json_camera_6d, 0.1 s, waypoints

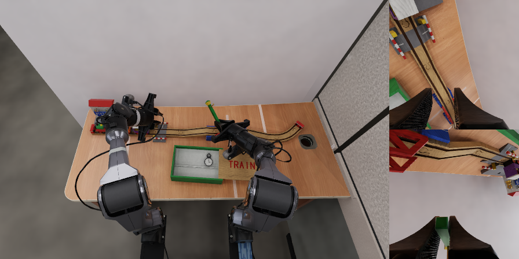R 91 -22 898, -56 -39 73, -82 38 -43, 9. L -136 -43 873, 40 -2 92, 26 -95 -14, 24. Camera 921, 0 -50 -86
{"right": {"position": [0.091, -0.022, 0.898], "rotation": [0.110, 0.838, 0.534, -0.818, 0.381, -0.431], "gripper": 0.009}, "left": {"position": [-0.136, -0.043, 0.873], "rotation": [-0.879, -0.296, 0.375, 0.263, -0.955, -0.138], "gripper": 0.024}}

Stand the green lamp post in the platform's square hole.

{"right": {"position": [0.055, -0.031, 0.902], "rotation": [0.404, 0.645, 0.648, -0.685, 0.683, -0.253], "gripper": 0.000}, "left": {"position": [-0.118, -0.046, 0.855], "rotation": [-0.820, -0.220, 0.529, 0.186, -0.975, -0.118], "gripper": 0.024}}
